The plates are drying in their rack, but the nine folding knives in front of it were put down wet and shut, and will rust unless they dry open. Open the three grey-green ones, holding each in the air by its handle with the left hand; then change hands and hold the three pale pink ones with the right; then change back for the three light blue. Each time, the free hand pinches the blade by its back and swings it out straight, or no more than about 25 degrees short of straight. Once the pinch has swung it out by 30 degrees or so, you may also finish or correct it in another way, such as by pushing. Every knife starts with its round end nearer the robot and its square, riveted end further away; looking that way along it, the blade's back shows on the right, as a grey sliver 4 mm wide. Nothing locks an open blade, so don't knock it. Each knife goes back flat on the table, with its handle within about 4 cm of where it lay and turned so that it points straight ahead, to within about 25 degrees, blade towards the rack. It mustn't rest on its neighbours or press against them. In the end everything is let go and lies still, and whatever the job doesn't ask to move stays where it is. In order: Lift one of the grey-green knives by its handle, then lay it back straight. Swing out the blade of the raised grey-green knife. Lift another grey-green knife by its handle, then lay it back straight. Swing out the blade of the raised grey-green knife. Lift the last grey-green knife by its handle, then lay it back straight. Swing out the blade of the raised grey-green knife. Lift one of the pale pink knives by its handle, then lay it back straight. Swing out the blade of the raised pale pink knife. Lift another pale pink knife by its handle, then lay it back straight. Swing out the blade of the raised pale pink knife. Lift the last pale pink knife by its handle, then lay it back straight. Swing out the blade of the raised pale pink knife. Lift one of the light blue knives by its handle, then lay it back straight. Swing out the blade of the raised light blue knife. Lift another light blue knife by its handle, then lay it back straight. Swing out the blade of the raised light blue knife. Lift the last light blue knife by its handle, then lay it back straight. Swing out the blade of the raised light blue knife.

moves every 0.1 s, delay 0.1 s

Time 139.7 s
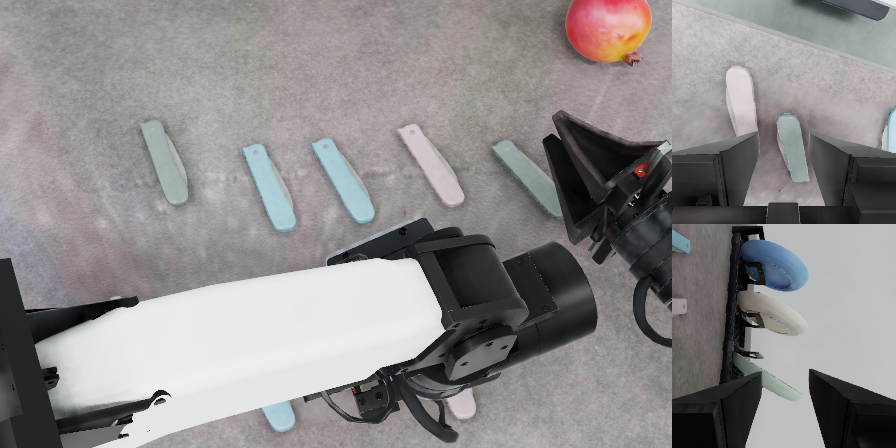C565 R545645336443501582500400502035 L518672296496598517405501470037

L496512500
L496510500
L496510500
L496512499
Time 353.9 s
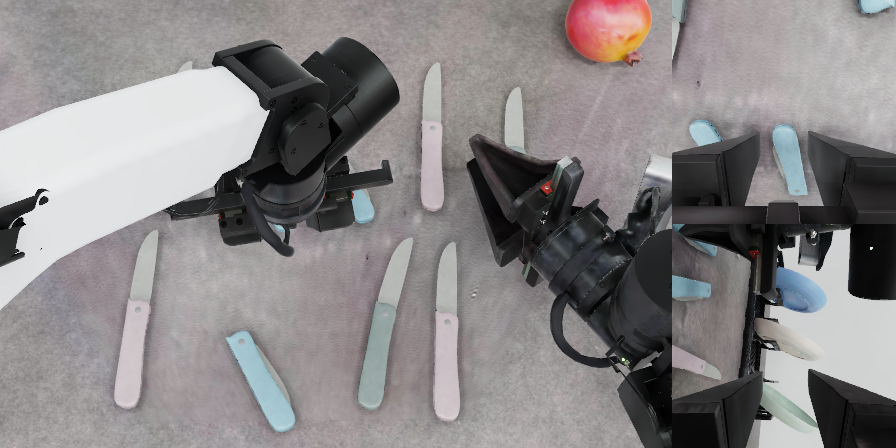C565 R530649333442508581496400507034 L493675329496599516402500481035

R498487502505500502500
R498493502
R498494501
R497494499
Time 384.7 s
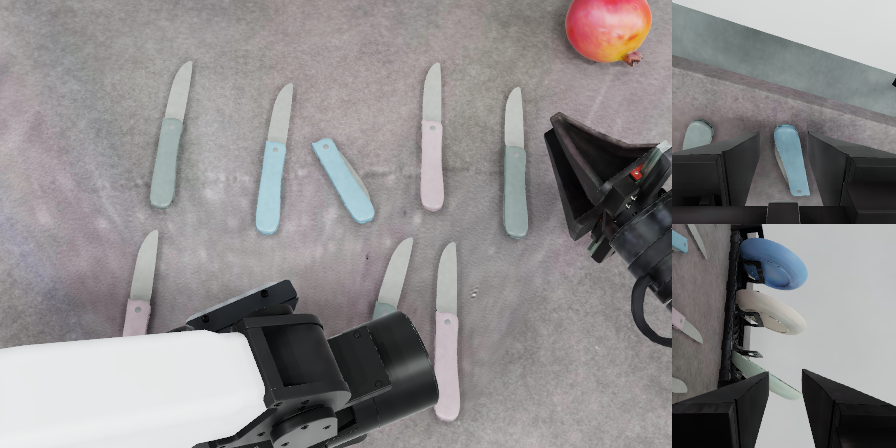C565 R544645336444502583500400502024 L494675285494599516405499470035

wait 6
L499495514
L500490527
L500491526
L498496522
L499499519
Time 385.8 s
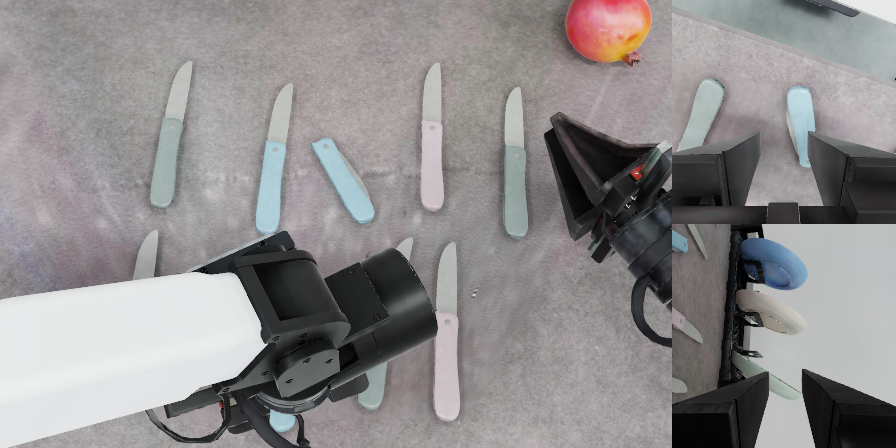C565 R544645336444501583500400502024 L494672294495598516405500468035

L499500518
L500500514
L500500512
L500501509
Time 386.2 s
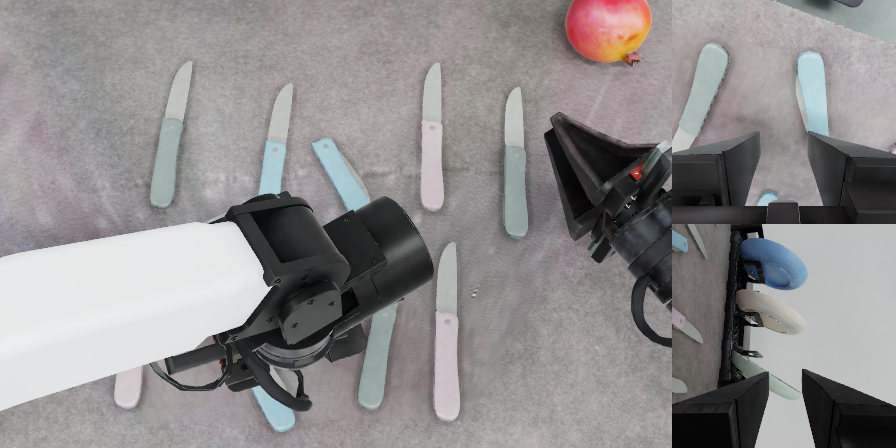C565 R544645336444501583500400502024 L494671301494598516405500468035

L500501505
L501503503
L501505504
L500507505
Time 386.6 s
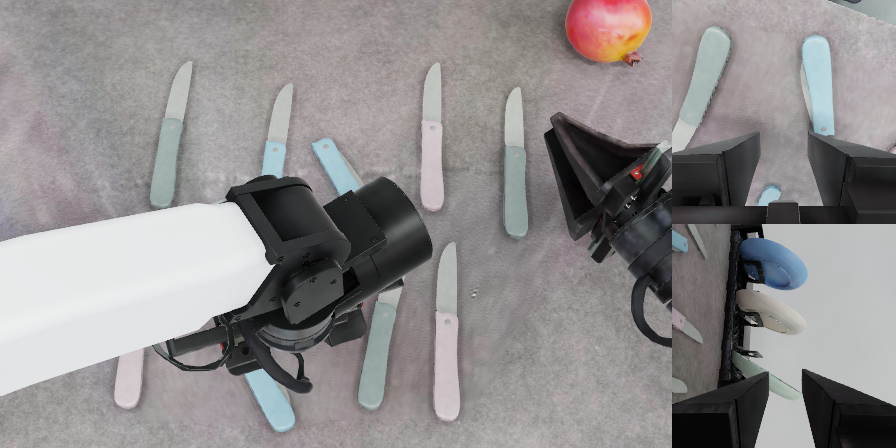C565 R544645336444501583500400502024 L494672304494598516405499469035

L501507506
L502505504
L503503501
L503501500
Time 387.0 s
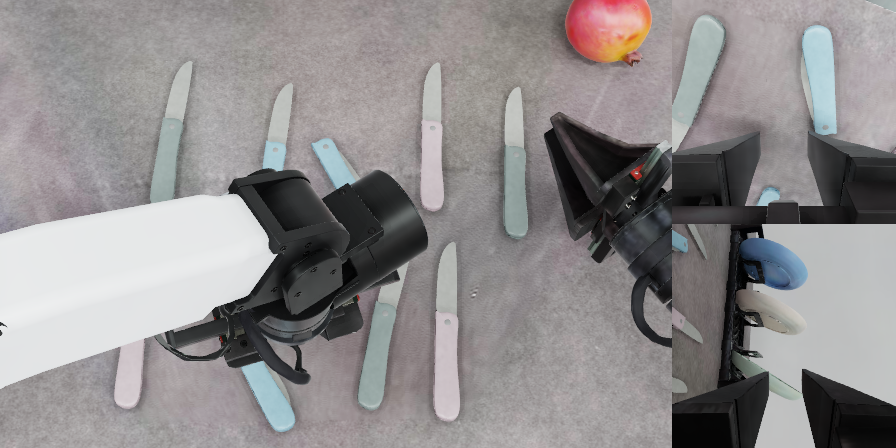C565 R544645336444501583500400502024 L493674305493598516405498468035

L502501500
L502502500
L502502500
L502501500
L502501499
L501502499
L501502499
L502501500
L502501500
L502501500
L502501500
L502501500
L502501500
L502501500
L502501500
hold
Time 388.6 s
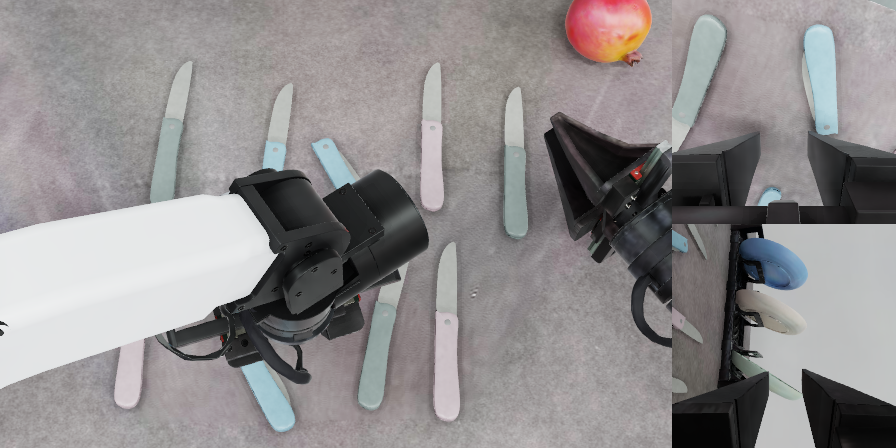C565 R544645336444501583500400502024 L493674305493598516405498469035

hold
hold
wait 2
L500497485
L499494471
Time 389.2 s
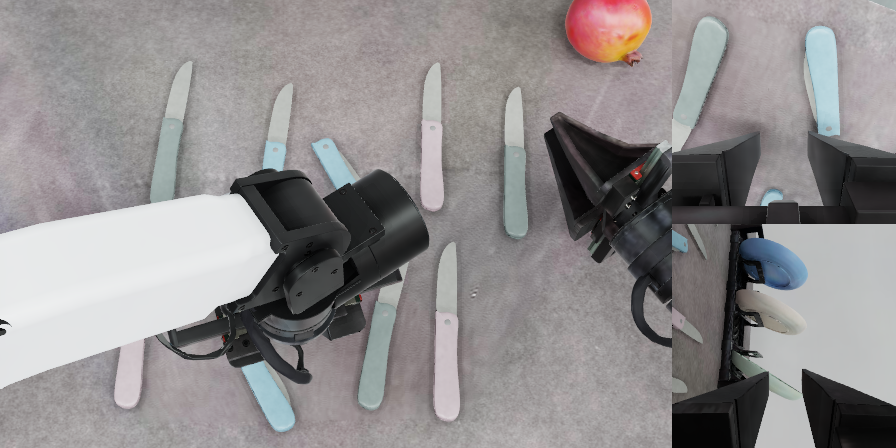C565 R544645336444501583500400502024 L494674305494599515405499469035

L500493472
L499496477
L498500479
L499500479
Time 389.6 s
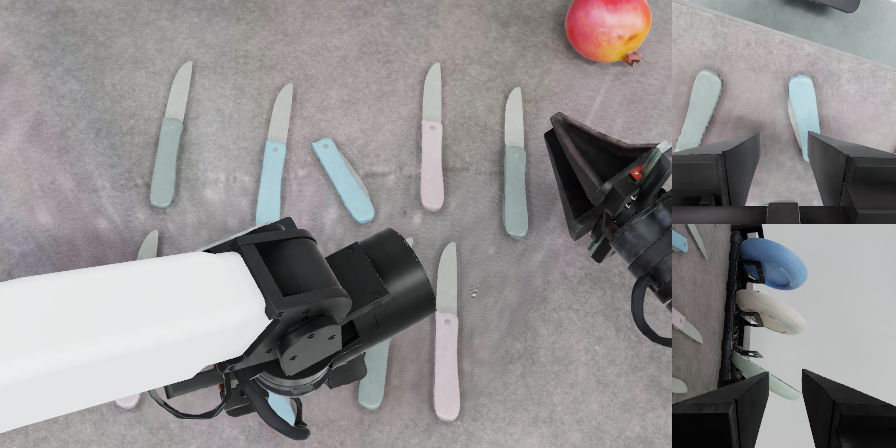C565 R544645336444501583500400502024 L494673295494599515405499470035

L500499484
L499499488
L499499490
L500498494
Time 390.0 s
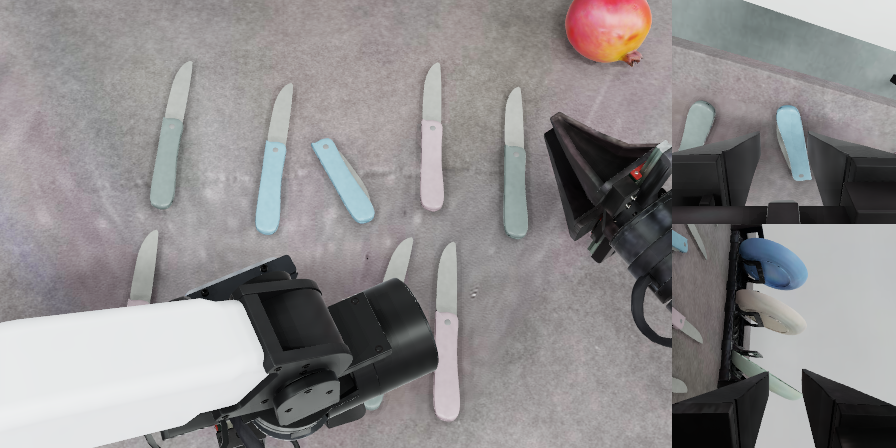C565 R544645336444501583500400502024 L493673289493599515405498470035

L500500496
L500502496
L500504495
L500504495
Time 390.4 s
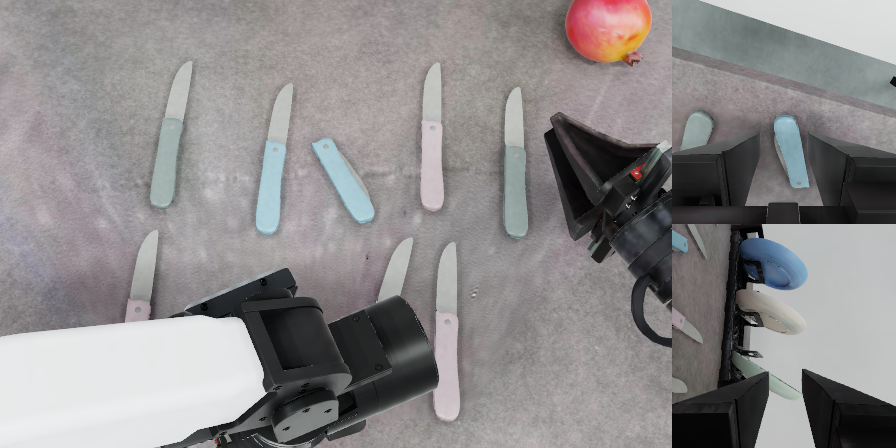C565 R544645336444501583500400502024 L493674287494599515405499470035

L500503496
L500501498
hold
hold
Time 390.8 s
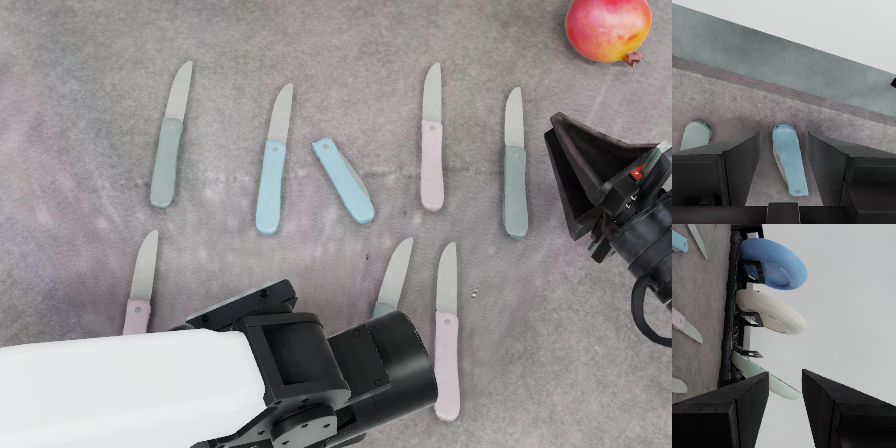C565 R544645336444501583500400502024 L494675285494599515405499470035

hold
L499502500
L499506500
L500505500
L500505501
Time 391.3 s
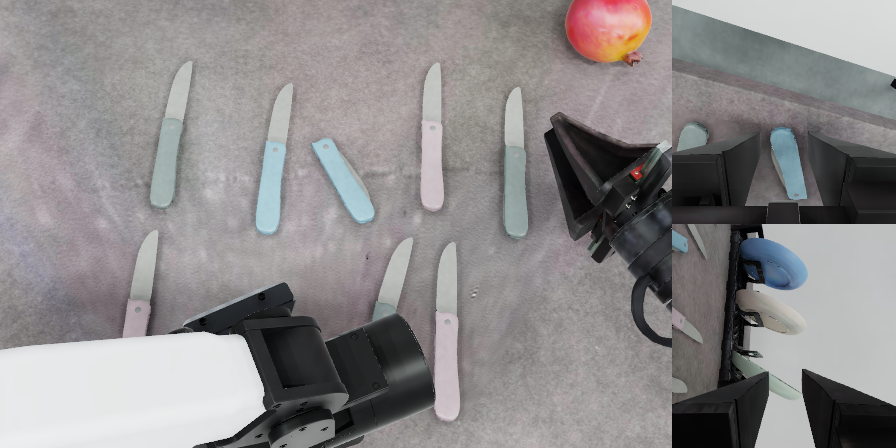C565 R544645336444501583500400502024 L493677285494599515405499469035

L500506501
L500506501
L500505501
L500504501
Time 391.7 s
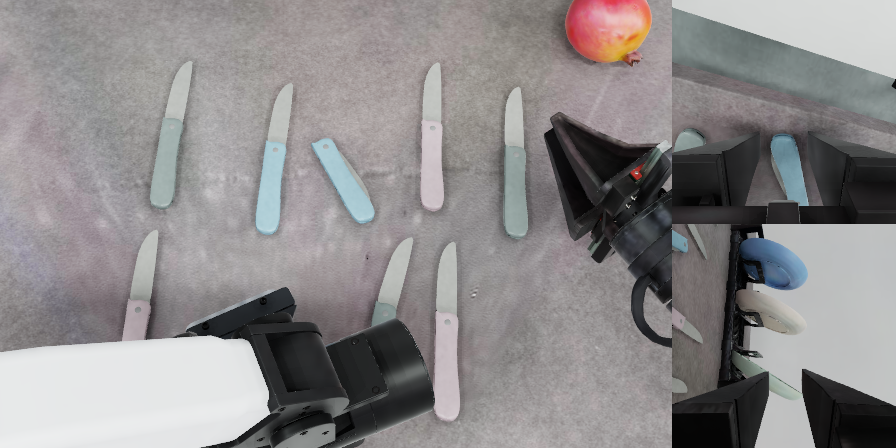C565 R544645336444501583500400502024 L493679285494599515405499469035

L500502501
hold
hold
hold
R500500500500500500492 L499500501501500500466
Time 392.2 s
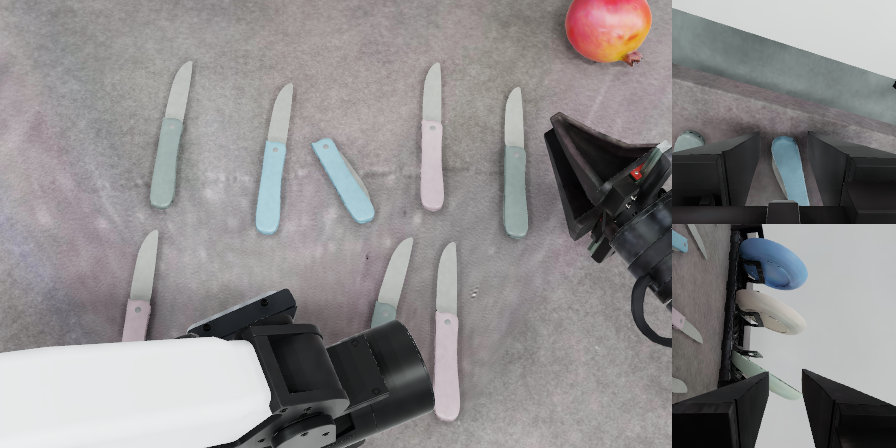C565 R544645336444501583500400502024 L494679285494599515405499469035

R500500500500500500492 L499500501501500501466
R500500500500500500495 L498500500500500501480
L498500499500500501483
L498500499500500501483
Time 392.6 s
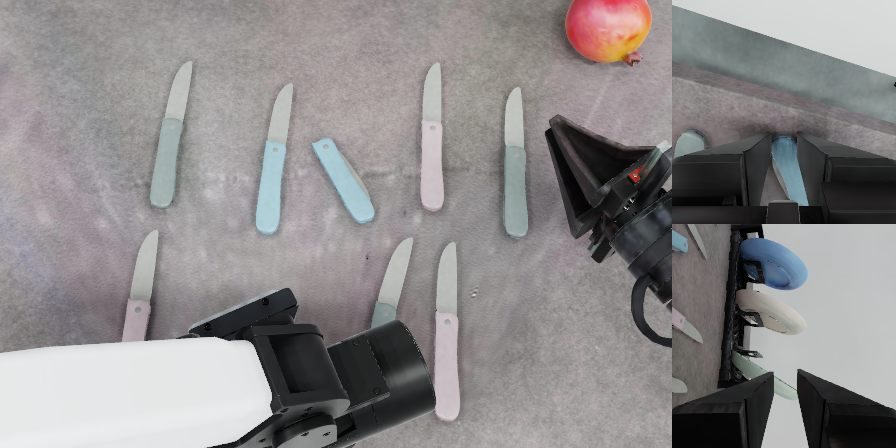C565 R544645336444501583500400502017 L494679286495599516405500469019

L498500499500500501483
L498496499
L498491499
L498490501500504501490
L498490502500509500490
L497488505500515500490
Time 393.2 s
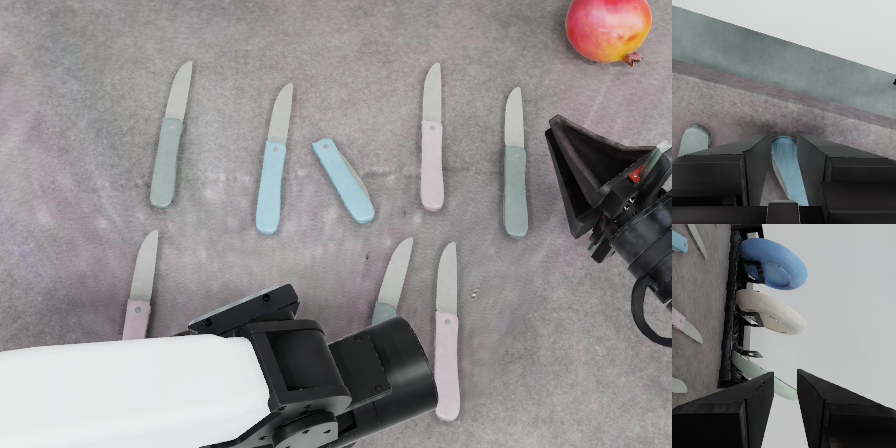C565 R544645336444501583500400502017 L494677286495599516404499472019

L497484507500519501490
L496480509500522501490
L496478509499523501490
L495477510499523500490
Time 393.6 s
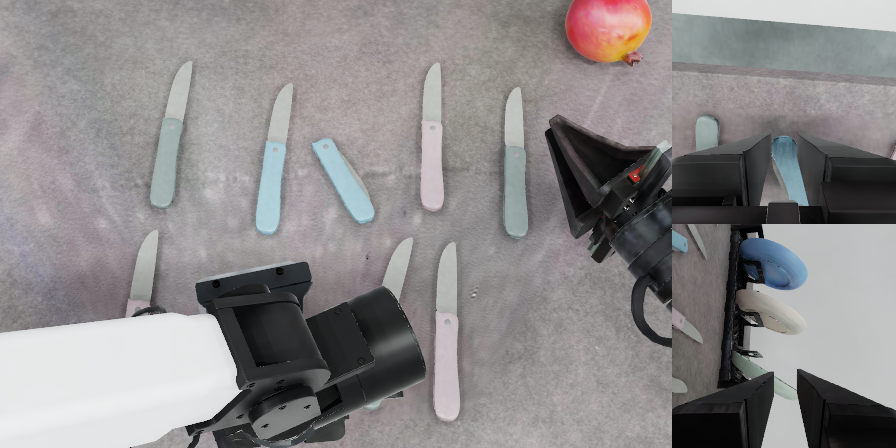C565 R544645336444501583500400502017 L493671289498598518400499494019

L496478510499523500490
R495500498 L496478511499523501490
R491501496 L496478511499523501490
R481501491 L495479512499523500490
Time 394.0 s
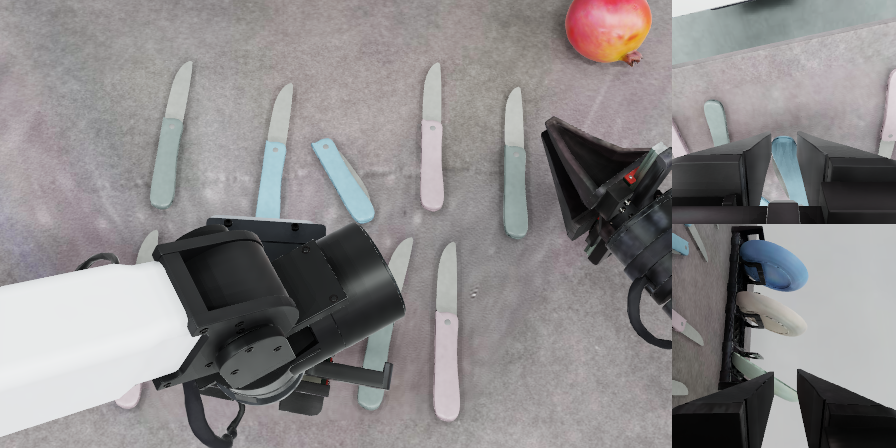C565 R543645335443502582500400502017 L491662294502598517402498521019

R473500487 L495480513499523500490
R469500484 L496483512499521500490
R469500485 L497485511499519500490
R473500488 L498487509499516499490
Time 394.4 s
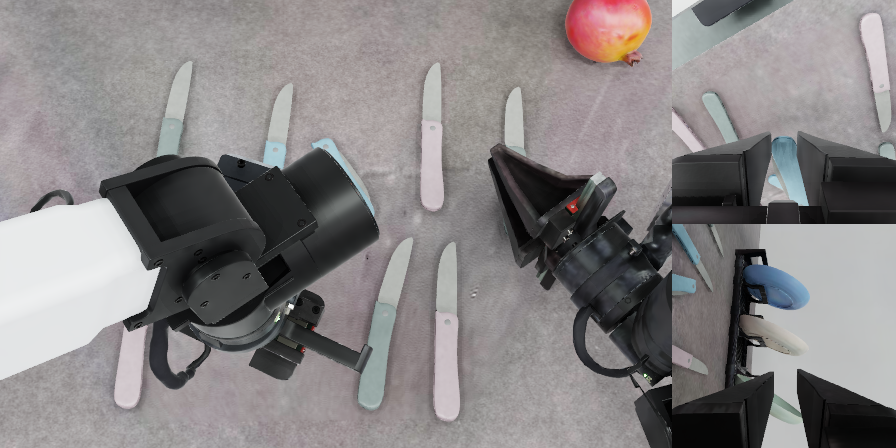C565 R531646330442502581499400502017 L489656300506599516411498545019

R474501488 L498489510499516499490
R471502488 L497490510499516499490
R470501488 L497490511499516499490
R471500487 L497491512499516499490
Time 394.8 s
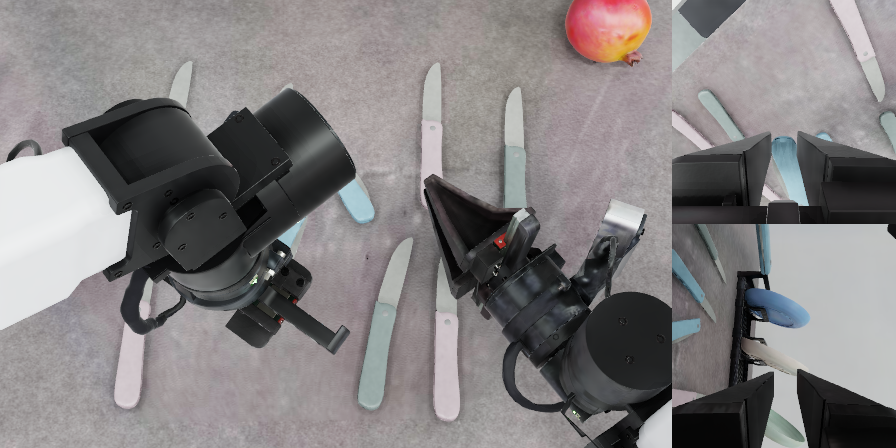C565 R519646324442502581498400501017 L488651304508599514421498561019

R472501484 L498493513499517499490
R474502485 L498494512499516499490
R478502490 L498496511499516499490
R481502494 L499497509499515499490
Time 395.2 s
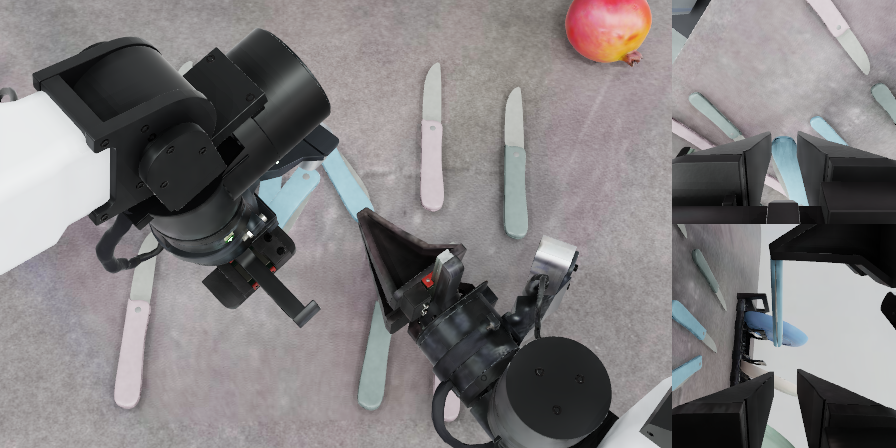C565 R507646317442501581498400500017 L486649310510599513433497574019

R484503496 L500498507499514499490
R488503497 L501498505499511499490
R490503500 L501498504499510498490
R491503502 L501499503499510498490
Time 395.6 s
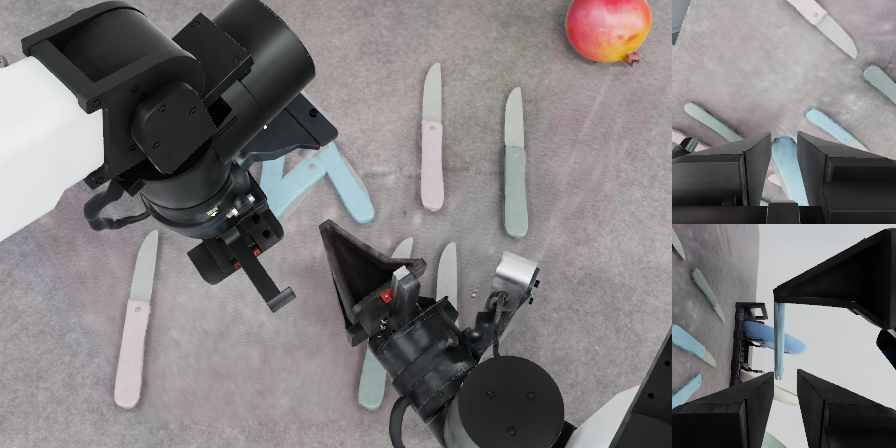C565 R501646315443501582499400500017 L485648314511599511445497583019

R492504502 L502499503499509498490
R492503502 L502499502498508498490
R494503501 L502498501498506498490
R495503503 L502499501499507498490
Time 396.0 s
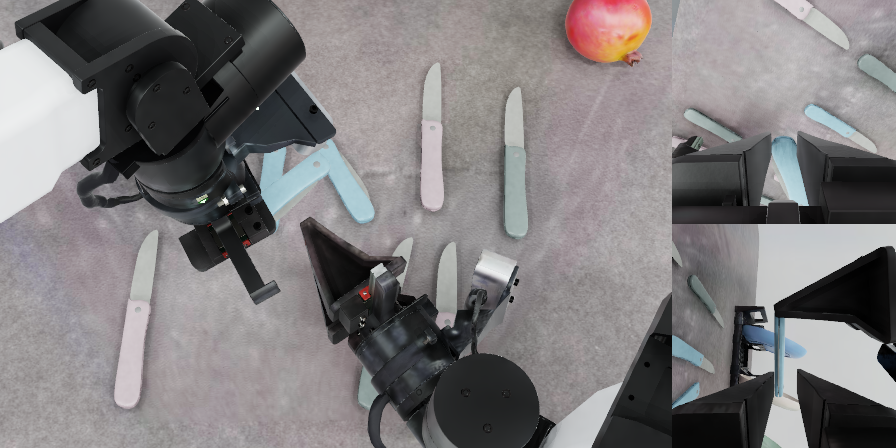C565 R498646316443500582499400500017 L484648316512599510453497588019

R495503505 L502499502499509498490
R497503504 L502499501499507498490
R499504503 L503499500498505498490
R500503502 L503499499498503498490
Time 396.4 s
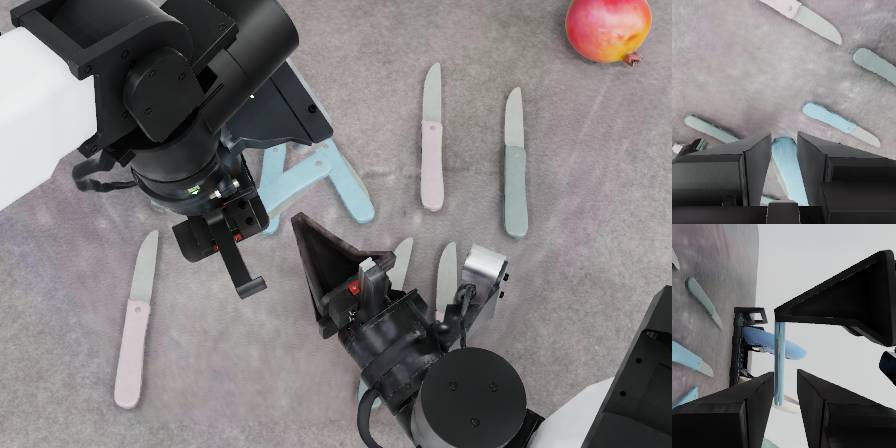C565 R496646317443501582499400500017 L484648317513599509460497591019

R500503502 L503499498498502498490
R500503501 L503499498
R500502501 L503499498
R500502501 L503499498
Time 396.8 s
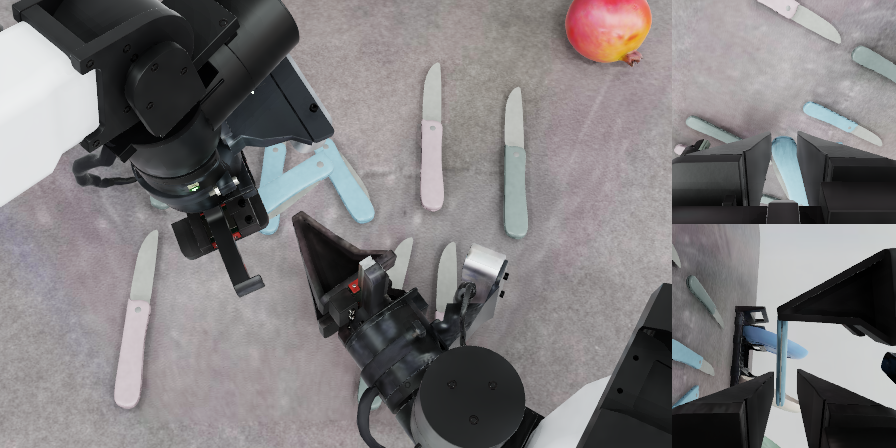C565 R497647317444501583499400500017 L484648317512599508461497592019

R500502501 L503499498
R500502501 L503499498
R499502501 L503499498
R499502501 L503499498
L502500499
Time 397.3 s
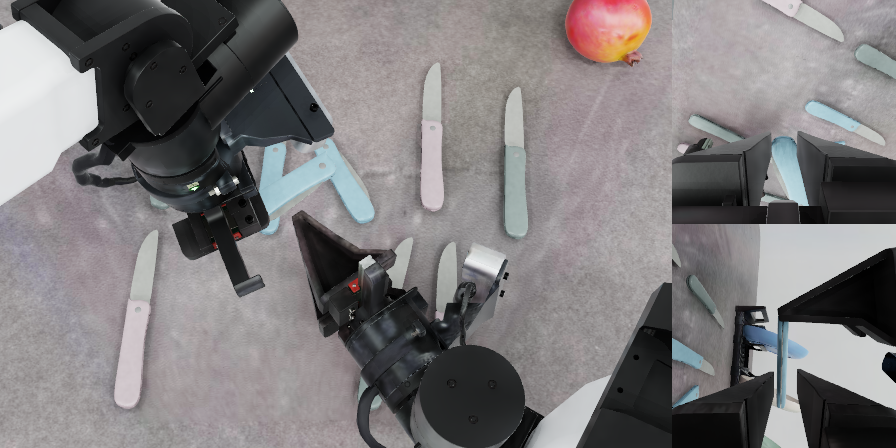C565 R497647317444501583498400500017 L484648317514599507462499592019

hold
hold
R498501502
R497501504499499500500
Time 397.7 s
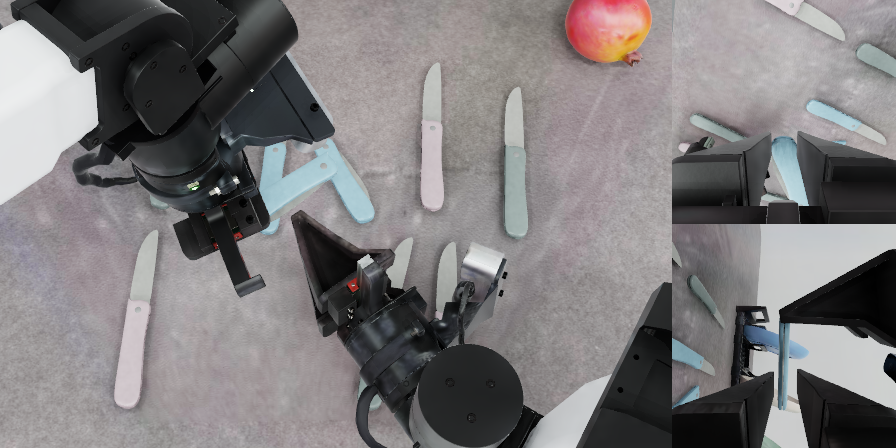C565 R496647318444501583498400500017 L485648316514599507462499592019

R496501504499498500500
R495502504500497500500
R495501503
R497499502
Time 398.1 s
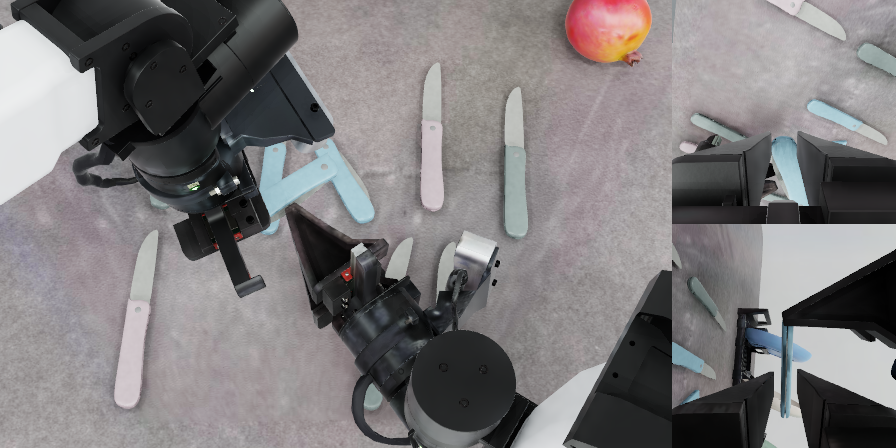C565 R495648319443502582498400501017 L485648316514599507462499592019

R498499501
hold
hold
hold
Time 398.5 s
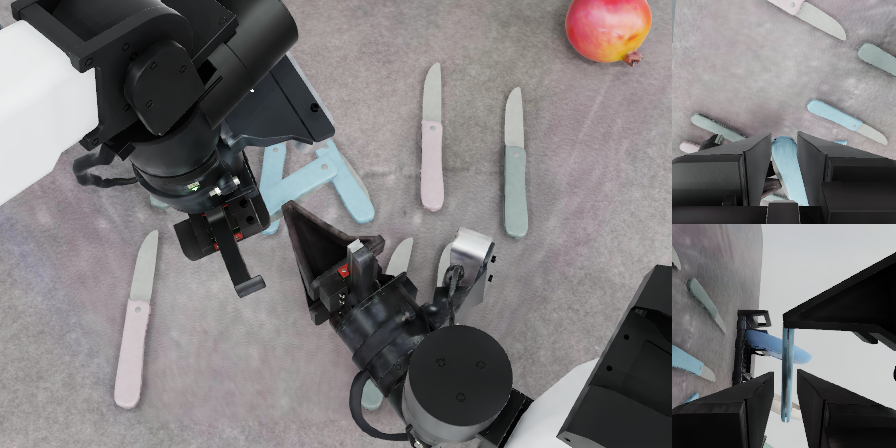C565 R495648320442502581498400501017 L485648316514599507462499592019

hold
R500498499
R501498499
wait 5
R500500499500500499483
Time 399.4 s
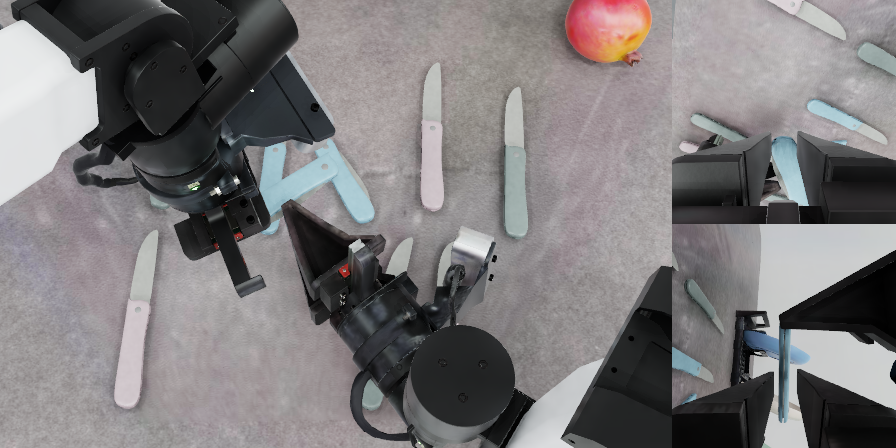C565 R495647320442502581499400501017 L485648316514599507462499592019

R500500500500500499483
R500501500500500500495
hold
hold
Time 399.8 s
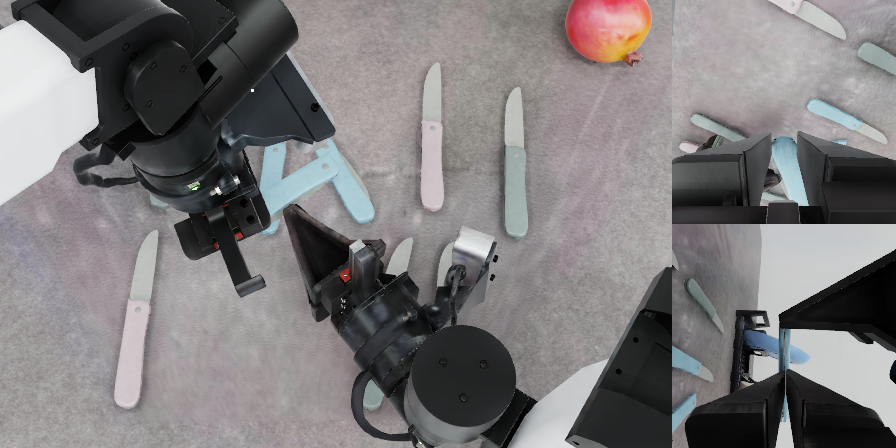C565 R495647320442502581498400501002 L485648316514599507462499592019

hold
R498500497500498500499 L497500499500502500490
R497500496500495500499 L494500499500504500490
R494500491500490500499 L488499499501510500490
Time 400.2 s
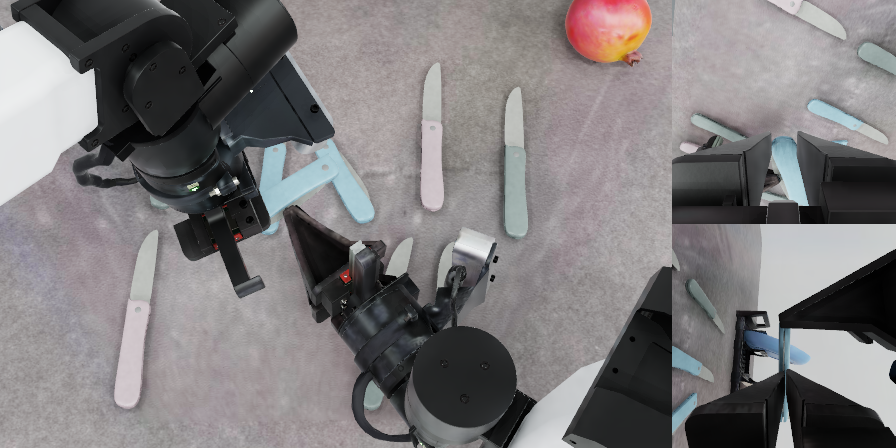C565 R495647319441502581498400501002 L484648316515599506463499593019

R493499487500486500499 L484499499501515500490
R492499484500483500499 L481498500501519500490
R491499483500481500499 L479499500500521501490
R490499482500479500499 L479498500501522501490
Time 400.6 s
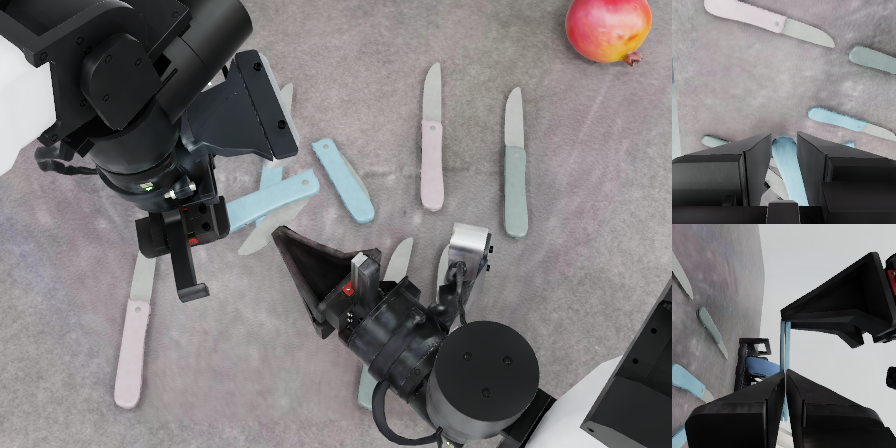C565 R492648314427502568498400501002 L479649316516599504480500598019

R491499482500479500499 L479498500501523500490
R491499482500479501499 L481498500501523500490
R491499483499480501499 L482499500501523500490
R491498484499480501499 L483498500501522500490
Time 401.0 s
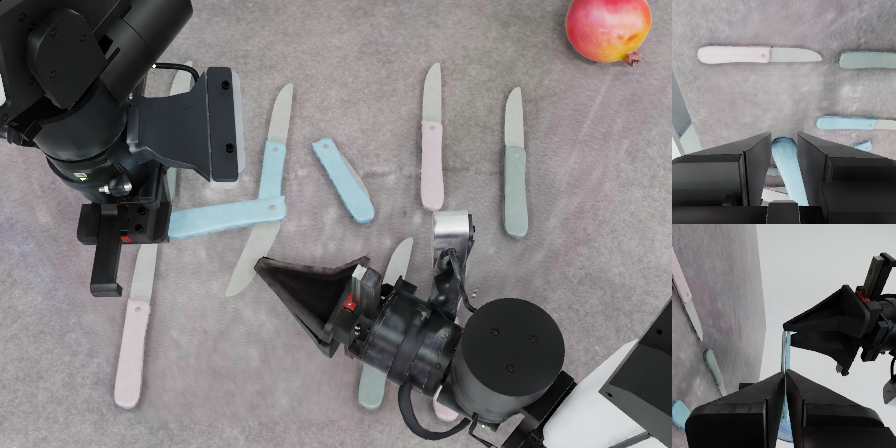C565 R489648308411503546497400500002 L471649316516599499508500600019

R491498484499480501499 L484498501501522500490
R491498484499479501499 L485498501501523500490
R491498485499479500499 L486498500501523500490
R492499485499479500499 L488499500500523500490
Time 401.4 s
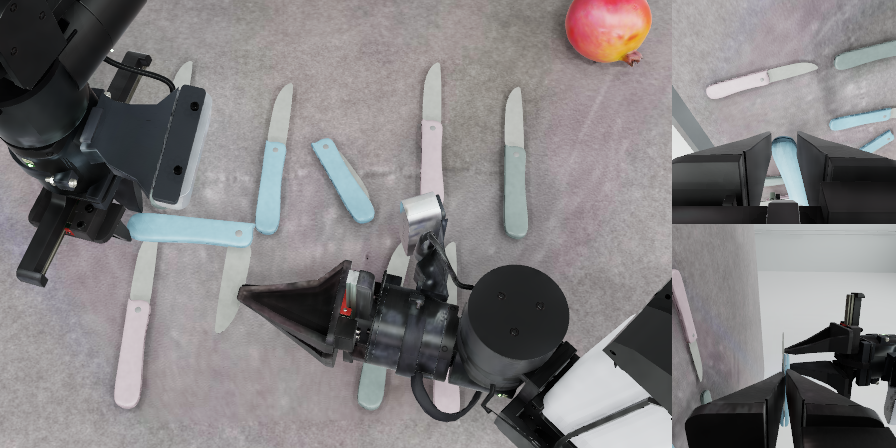C565 R486647302402502522498400500002 L465648316515599495534499594019

R492500485498480500499 L489500500500523500490
R491499486498480500499 L490500499500523500490
R491499486499479500499 L490499498500522500490
R491499487499479500499 L491499498500522500490
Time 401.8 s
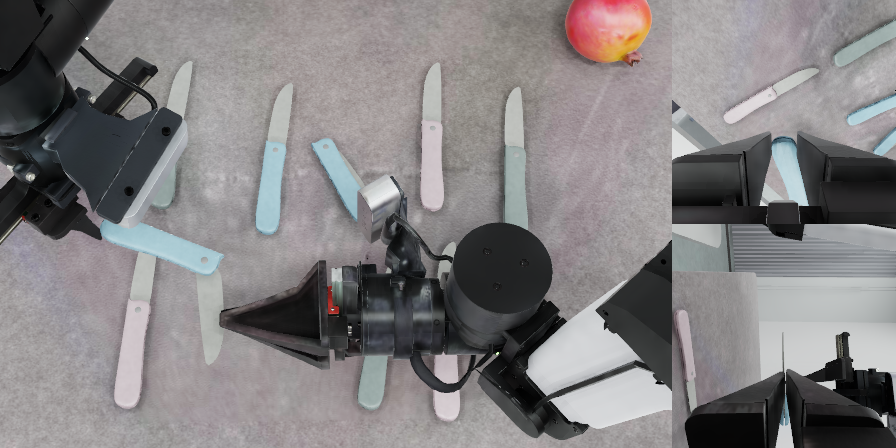C565 R483647297400502496498400500002 L461648316513599491559500581019

R491499487498479500499 L493499497500522500490
R494499492498487500499 L496499498500514499490
R495499493499489499499 L497500497500513499490
R494499493499488499499 L497500497500513499490
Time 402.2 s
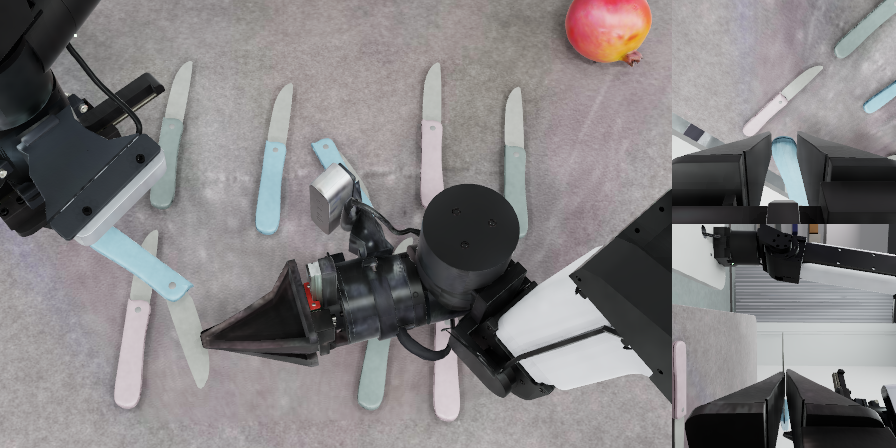C565 R480647294403502474498400500002 L459648316511599488576500565019

R493500493499487499499 L496500497500513500490
R493500494499488500499 L497499497499513500490
R493499494499488500499 L497499496499513500490
R495499495499491500499 L497499496499510500490
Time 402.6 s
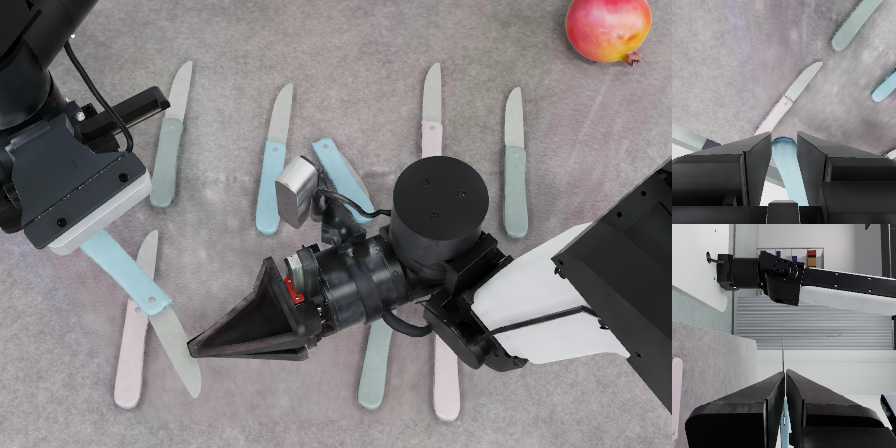C565 R478647292409501459498400500001 L458648316509599487586499552019

R496499496499493499499 L498499496499507500490
R496499496499494499499 L498499497499505500490
R497500497499496499499 L498499497499503500490
R498500499 L499499498
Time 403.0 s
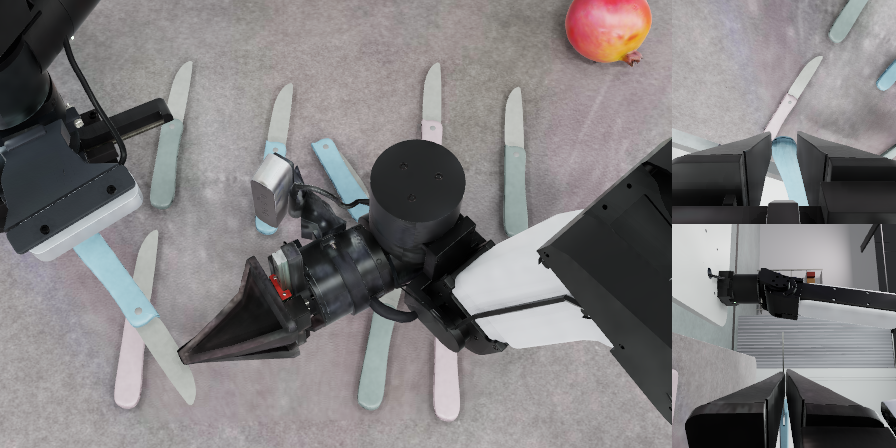C565 R477647291413501452498400501001 L457648315508599486590499543019

L499500498
L499500498
L499499498
L499499498
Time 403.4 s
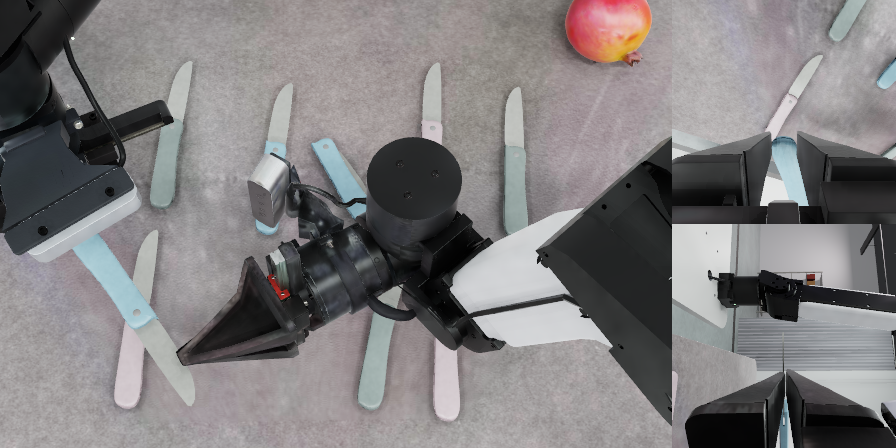C565 R477647290413502451498400501001 L457648315508599486590499543019

L499499498
L499499498
L499499498
L499499498
hold
R500501500500501500525
R500501500500501500525
R500500500500500500516
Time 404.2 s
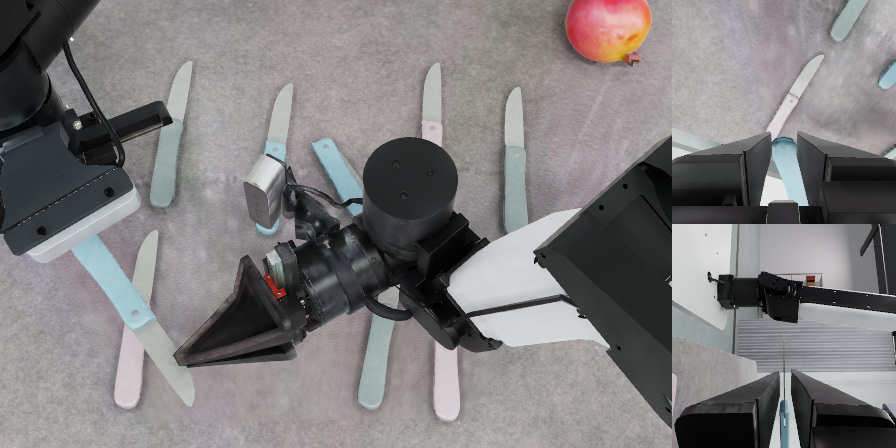C565 R476647290413502450497400501016 L457648315508599486590499543019

hold
hold
hold
hold
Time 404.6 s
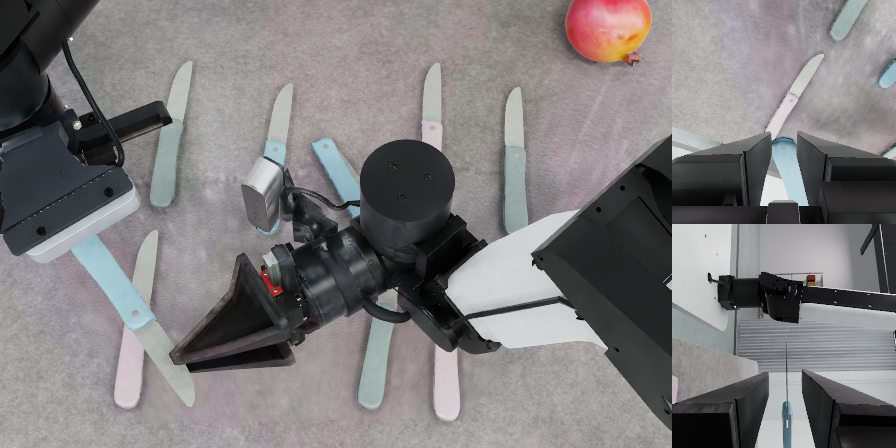C565 R476647290413502450497400502024 L457648314508599486590499543019

R507500504
R512500507
R513500507501505501500
R512500505501509501500
R517498511501515501500 L502500499500496500490
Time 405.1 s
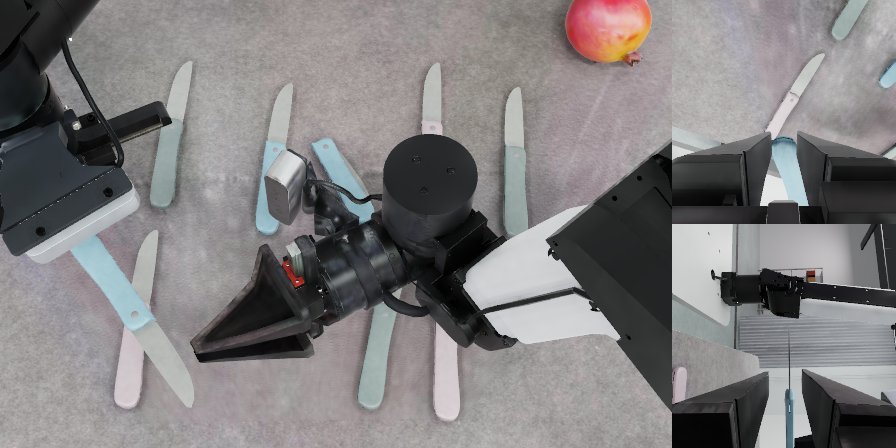C565 R480647292412502453497400503024 L457648314508599486590499543019

R522497517501519501500 L503501497500491500490
R527497521502520501500 L506502495500485500490
R530498522502520501500 L510502494500482500490
R521498516502514501500 L509502496500486499490
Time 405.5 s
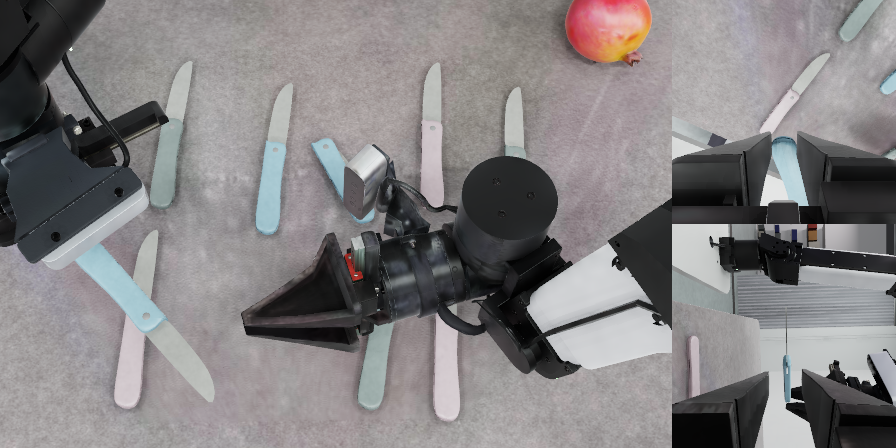C565 R489647298403502475497400503024 L458648313509599486584500555019

R521497516502513501500 L509503495501485499490
R527497518501516501500 L511504492501482499490
R522498516501513501500 L510503494501487499490
R521497516501513501500 L511504495500486499490
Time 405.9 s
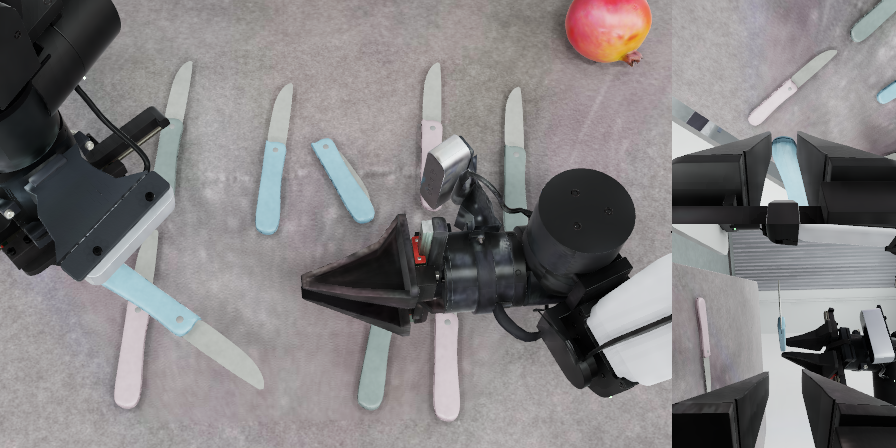C565 R498647305400502494498400503024 L461649309511599488572500570019

R527497518501516500500 L512505494500482499490
R522498515501513500500 L510504495501486499490
R522498515502513500500 L510504495501485499490
R528498518502516500500 L512506494501482499490
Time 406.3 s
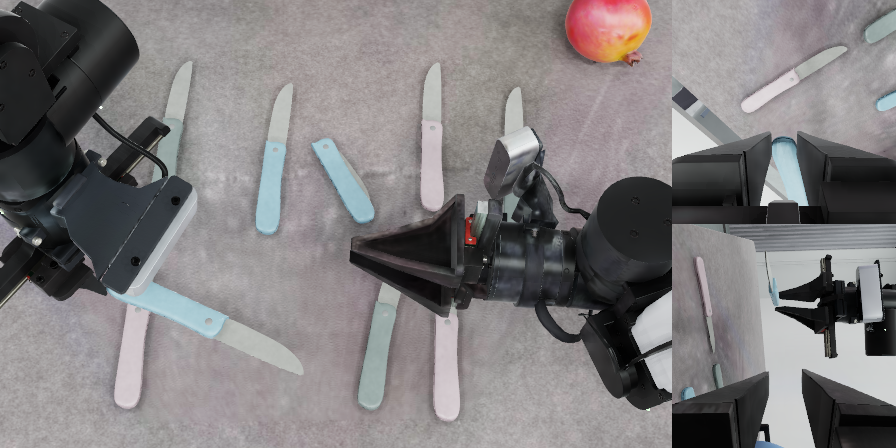C565 R507646311401502511499400503024 L463651306513599490558501582019

R522498515502513500500 L510504496501486499490
R522498515502513500500 L510504497501485499490
R528498518502516500500 L511506495501483499490
R522497515502513500500 L510505496501486499490
